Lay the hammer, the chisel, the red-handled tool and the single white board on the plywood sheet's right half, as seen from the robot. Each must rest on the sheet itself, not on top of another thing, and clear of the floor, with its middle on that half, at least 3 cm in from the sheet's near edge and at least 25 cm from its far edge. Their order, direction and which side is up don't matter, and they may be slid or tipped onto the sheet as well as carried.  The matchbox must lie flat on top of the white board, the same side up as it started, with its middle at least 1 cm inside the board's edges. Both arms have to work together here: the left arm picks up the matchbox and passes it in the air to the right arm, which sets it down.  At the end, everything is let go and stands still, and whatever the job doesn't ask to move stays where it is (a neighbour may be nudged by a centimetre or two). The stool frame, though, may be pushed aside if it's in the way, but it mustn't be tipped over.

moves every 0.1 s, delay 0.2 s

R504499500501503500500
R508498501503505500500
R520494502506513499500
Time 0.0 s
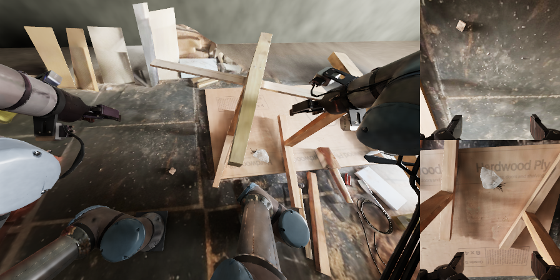C559 R592585332497587549400500494087 L410587320498589546400501494088

R531492504510520499500
R538489506512525499500
R542488507513527499500
R534491512511522499500
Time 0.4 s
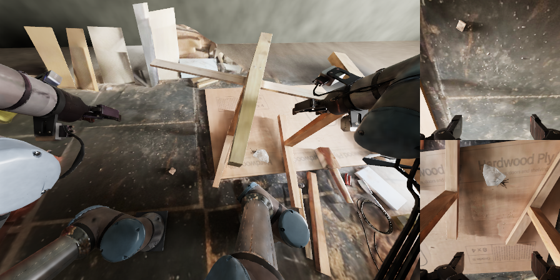C559 R595584332501586551400500501087 L410587320498589546400501494088

R525493517508516499500
R515496520505510499500
R507498523502505499500
R503500528
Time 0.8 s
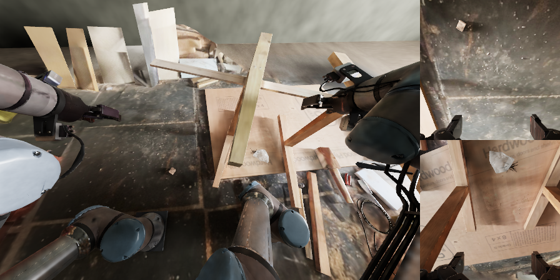C559 R605581335513580559402500522087 L410587320498589546400501494088

R500500533
R499499538
R499498542
R498498549
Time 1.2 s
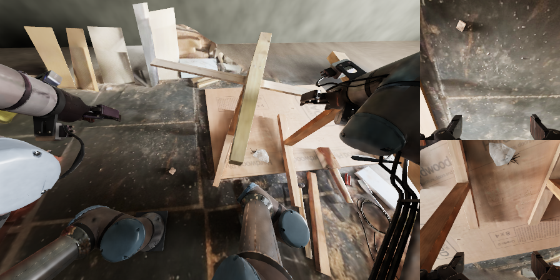C559 R606581341516579559403500525087 L410587320498589546400501494088

R498498556
R498498562
R498498567
R497498570
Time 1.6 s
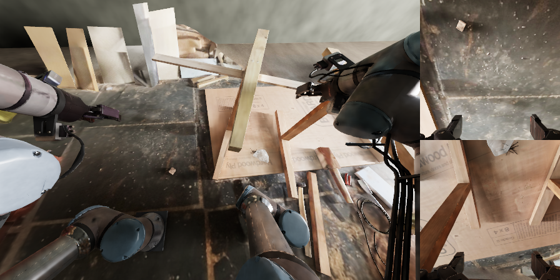C559 R606581352516579559403501525087 L410587320498589546400501494088

R497498571
R497499572
R497499572
R497499572
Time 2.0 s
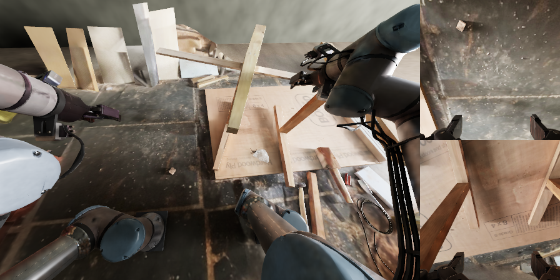C559 R605581368516579559403501525087 L410587320498589546400501494088

R497499572
R497499572
R497499572
R497499572
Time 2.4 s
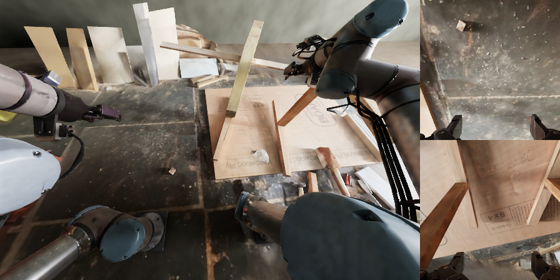C559 R604581385516579559403501525087 L410587320498589546400501494088

R497499572
R497500572
R497500572
R496500572
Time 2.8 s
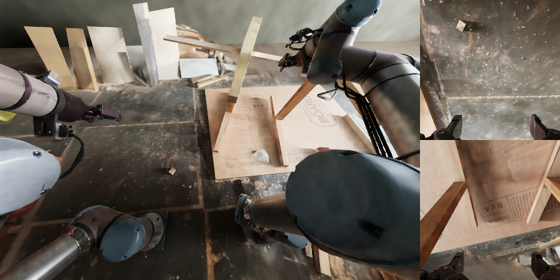C559 R604581402516579559403501525087 L410587320498589546400501494088

R496500572
R496500571
R496500571
R497500570
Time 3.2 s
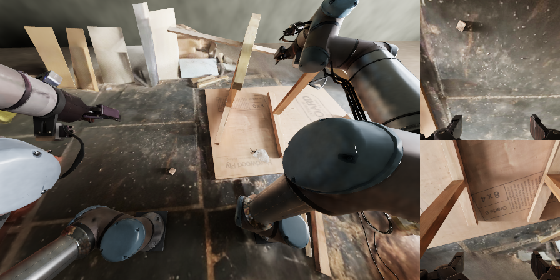C559 R603581419516579559403501525087 L410587320498589546400501494088

R497500568
R497500558
R498501547
R498500532
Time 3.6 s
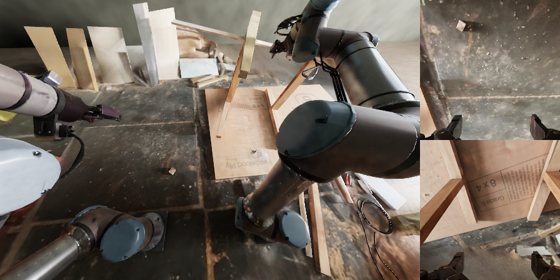C559 R603581435516579559403501525087 L410587320498589546400501494088

R498501520
R499500511
R499500506
R499500503
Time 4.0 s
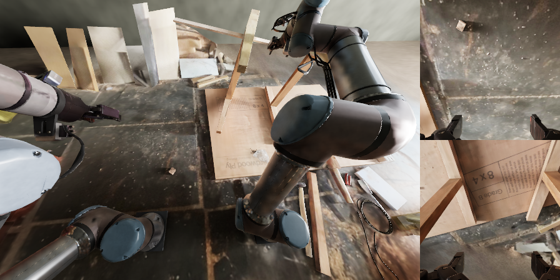C559 R602581444516579559403501525087 L410587320498589546400501494088

R499500502
hold
hold
R498501496
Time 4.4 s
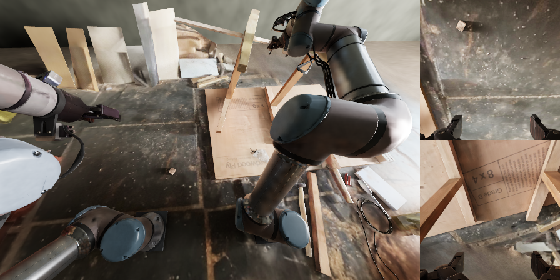C559 R602581445516579559403501525087 L410587320498589546400501494088

R497501490
R496502482
R494501474
R493501465
R493502458
R493503442
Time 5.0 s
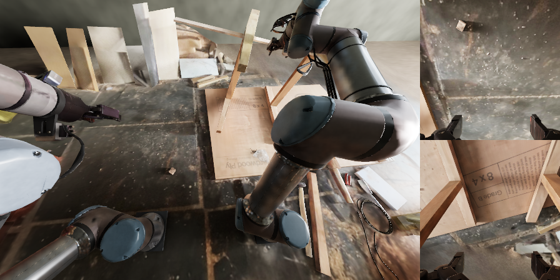C559 R601582443516579559403501525087 L410587320498589546400501494088

R494503427
R493504411
R493505398
R493507390
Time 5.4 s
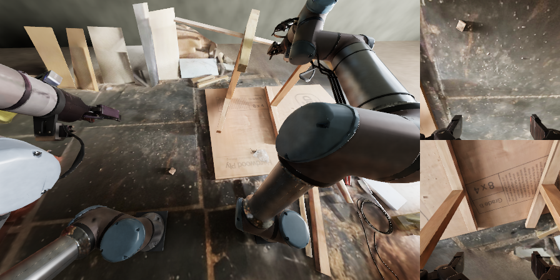C559 R599582429516579559403501525087 L410587320498589546400501494088

R494509385499500501500
R496513384497500501500
R498518383496500502500
R501524384493499502500
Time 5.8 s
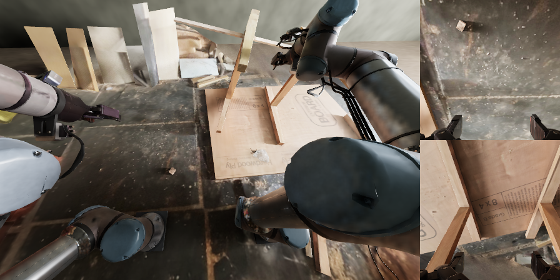C559 R598583404516579559403501525087 L410587320498589546400501494088

R503530384491499503500
R507536386488498503500
R509541388486498504500
R512546390484498504500
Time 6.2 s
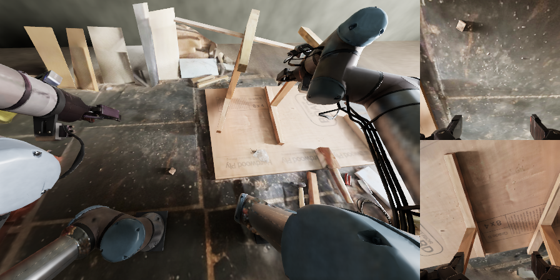C559 R599588377514582555403500525087 L410587320498589546400501494088

R515549392482498505500
R518554395482498505500
R521557397482499505500
R526561401482499505500
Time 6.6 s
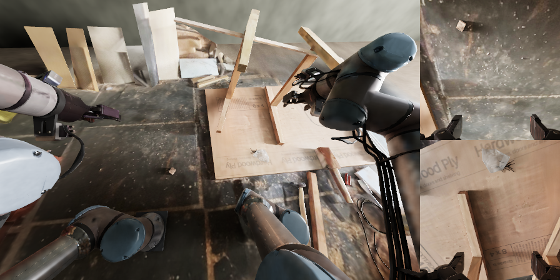C559 R602598350511589544403501523087 L410587320498589546400501494088

R529564405483499505500
R534568410483499505460
R538571414484500505460
R542574419485500504460
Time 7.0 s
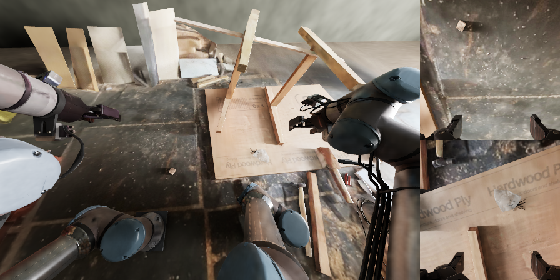C559 R609612326508595530403501522087 L410587320498589546400501494088

R546576423486501504490
R549578427487501504474
R551580430488502504490
R553579432489502503500
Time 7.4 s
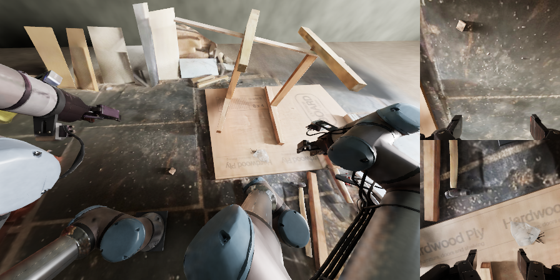C559 R620630307504598517403500522052 L410587320498589546400501494088

R553580434489502503500
R547572440490501503500
R542565446491501503500
R532551458493501502500
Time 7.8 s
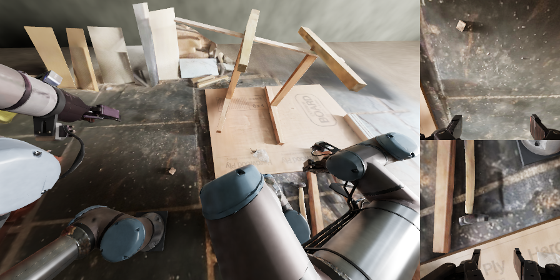C559 R633648291502600508403500524046 L410587320498589546400501494088

R524538468494501502500
R515525480496501501500
R508515488
R504508494
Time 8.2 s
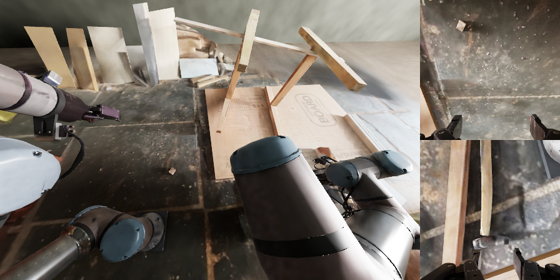C559 R642661280501600501403500525046 L410587320498589546400501494088

R501505497
R500503498
R499502499
R499501499
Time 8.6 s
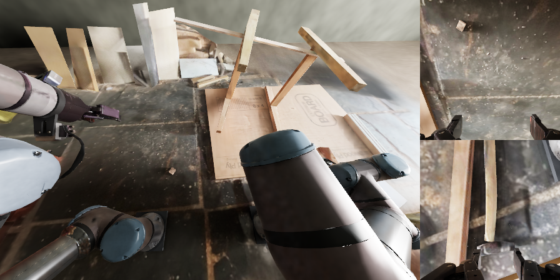C559 R643664278500600500403500525046 L410587320498589546400501494088

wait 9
R500505498
R500509495
R500521488
R499532482
R498548473
R498560467
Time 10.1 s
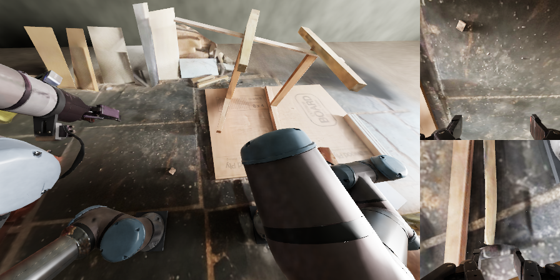C559 R643666277500600500403500525046 L410587320498589546400501494088

R498563470
R498562476
R498551484
R498540491
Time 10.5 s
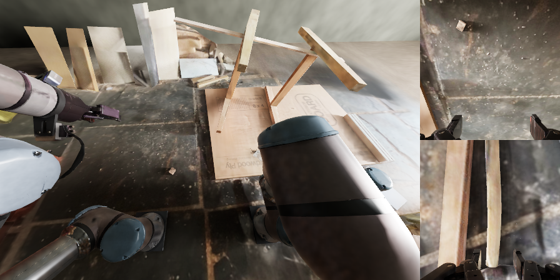C559 R643679270500600500403500525046 L410587320498589546400501494088

R499526495
R499516498
R500508499500501500460
R500504500500501500460
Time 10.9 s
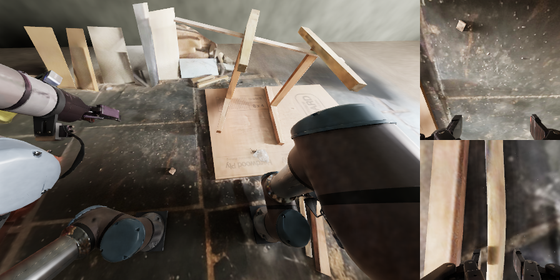C559 R642690267500600500403500525046 L410587320498589546400501494088

R501502500500501500460
hold
R501501500500500500468
R500500500500500500479
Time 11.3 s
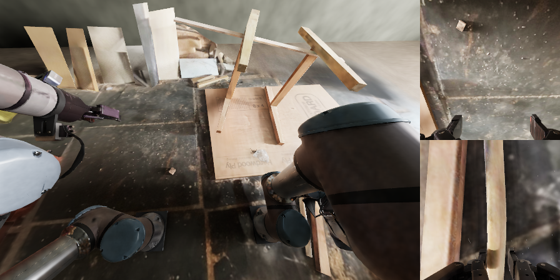C559 R642691267500600499403500526026 L410587320498589546400501494088

R500500500500500500479
R500500500500500500479
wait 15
R500494501
R501489502
R502472505
R504456508
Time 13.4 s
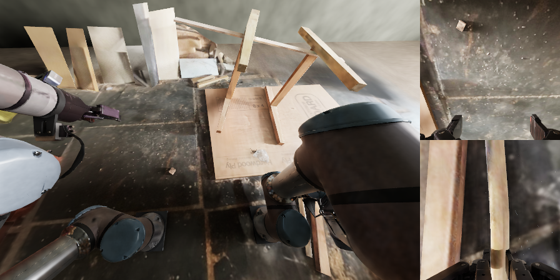C559 R642691267500600499403500526021 L410587320498589546400501494088

R508438519
R511425529
R518429550500499500490
R524437567500498500490
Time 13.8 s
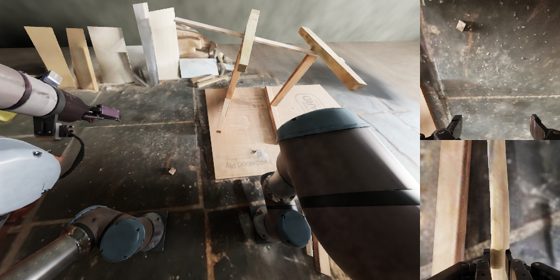C559 R643682269500600499403500526021 L410587320498589546400501494088

R530456585500497500490
R535473597500496500490
R538485605500496500490
R539493610500496500490
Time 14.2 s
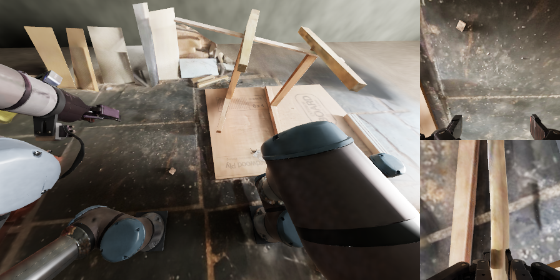C559 R649667283500600499403500524021 L410587320498589546400501494088

R540497613501496500490
R540499614501496500490
R540500614501496500490
R541501614500496500490
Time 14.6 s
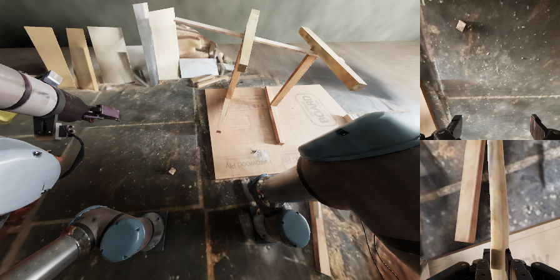C559 R658664308500600499402500521021 L410587320498589546400501494088

R540501614500496500490
R540501614500496500490
R540501614500496500490
R540501613500496500490
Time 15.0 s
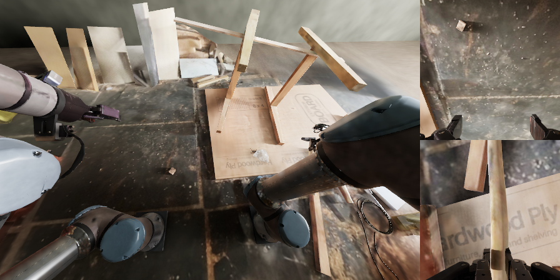C559 R668664335500600500402500518021 L410587320498589546400501494088

R538508607500496500490
R535514601500496500490
R527528579
R520541559
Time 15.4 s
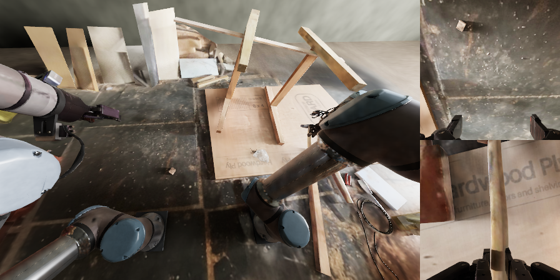C559 R678665362500600500401500515021 L410587320498589546400501494088

R512550537
R507557522
R503550512
R501541506
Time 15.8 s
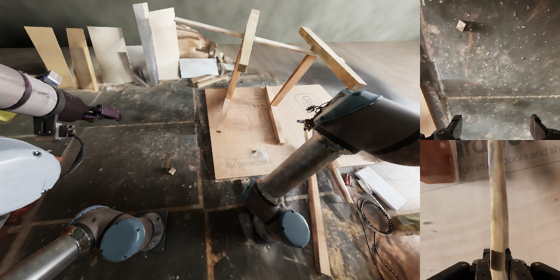C559 R683672376500600499401500513021 L410587320498589546400501494088

R500528503
R499518501
R499508501500500500525
R499502500500500500526
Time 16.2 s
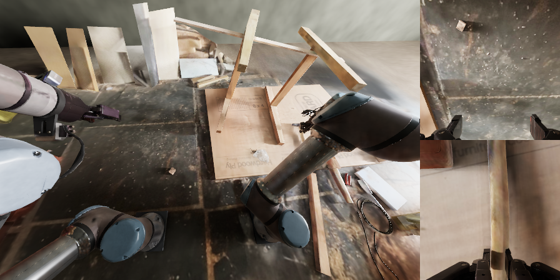C559 R684683379500600500401500512021 L410587320498589546400501494088

R498501500500500500526
R498501500500500500526
R498500500500500500517
hold
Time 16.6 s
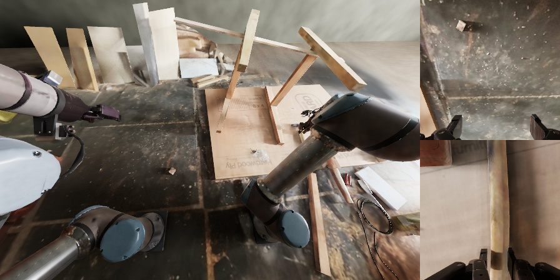C559 R684685379500600500401500512036 L410587320498589546400501494088

hold
hold
hold
hold
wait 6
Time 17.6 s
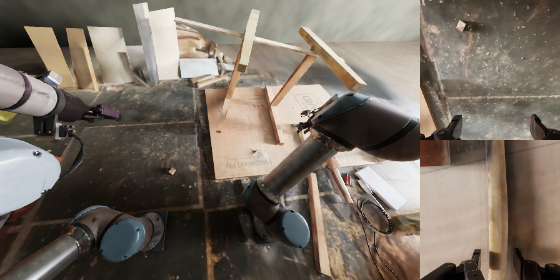C559 R684685379500600500401500512046 L410587320498589546400501494088

hold
R501495500
R501489500
R501471499
R501455500
R505439492500501500500
R509428484500502500500
R520436463500506500507
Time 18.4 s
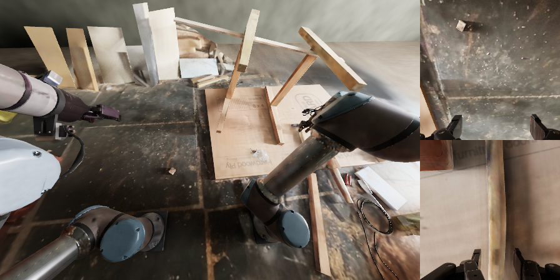C559 R684679379500600500401500512046 L410587320498589546400501494088

R528446446500508500507
R538466426500511500507
R544484412500513500506
R549497403500514500500
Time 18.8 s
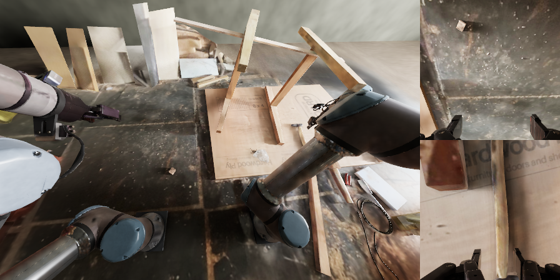C559 R688664372500600500401500516049 L410587320498589546400501494088

R551504398500515500500
R553508395500515500500
R553510394500516500500
R553510393500516500500
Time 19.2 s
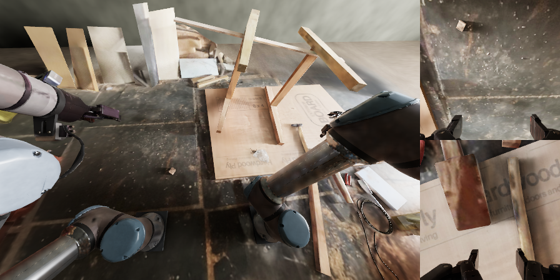C559 R699661350500600500404500527052 L410587320498589546400501494088

R553510393500516500500
R553510394500515500500
R552510395500515500500
R547510405500514500500
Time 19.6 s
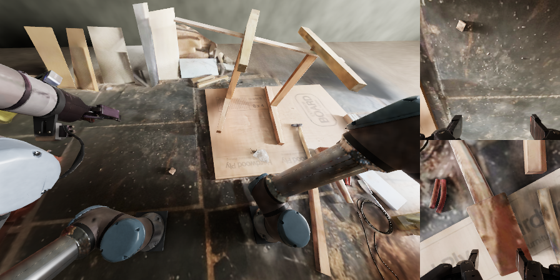C559 R711663328500600500408500538052 L410587320498589546400501494088

R542509414500512500500
R533507433500510500500
R525506449500507500500
R516506466500505500500
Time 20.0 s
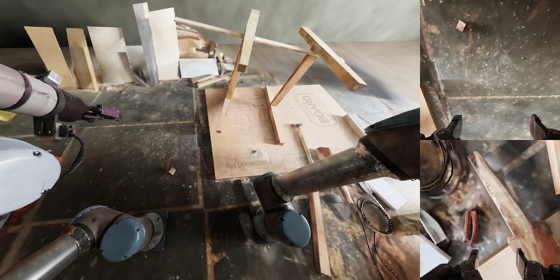C559 R724665302500600500414500550052 L410587320498589546400501494088

R510504480
R506503489
R503503494
R501503497
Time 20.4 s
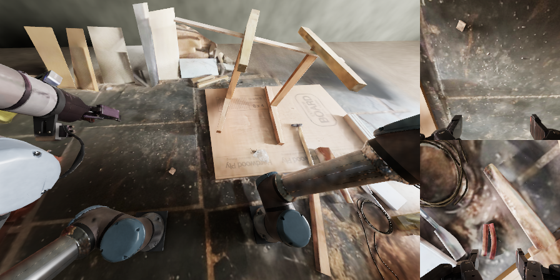C559 R729666293500600500416500554052 L410587320498589546400501494088

R501503498
R500503499
R500503499
R500503499
R500503499
R500502499
R500502499
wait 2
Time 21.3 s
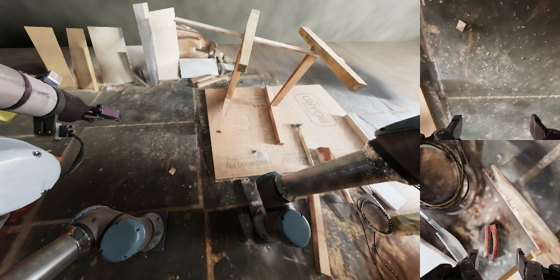C559 R729667292500600500416500555052 L410587320498589546400501494088

hold
R501505500
R501509501500501500500
R503521502500503500500
R505531503500505500500
R506545504500507500500
R507556505500508500500
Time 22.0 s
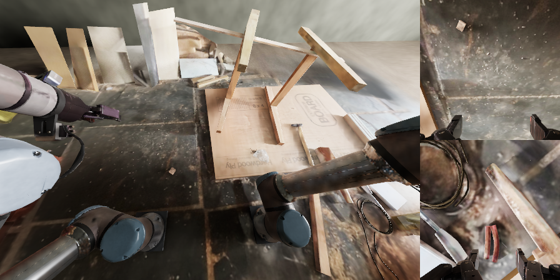C559 R729669292500600500417500556052 L410587320498589546400501494088

R506558505500507500500
R505557504500506500500
R503546503500504500500
R501536503
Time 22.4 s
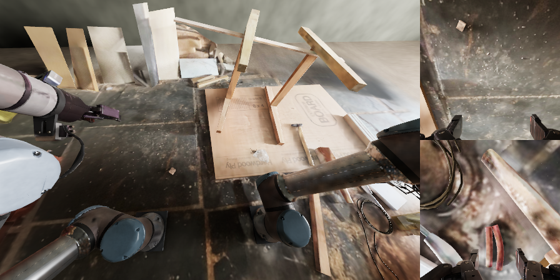C559 R731679293500600500420500560052 L410587320498589546400501494088

R500524502
R500514502
R500507501500500500460
R500503501500500500460
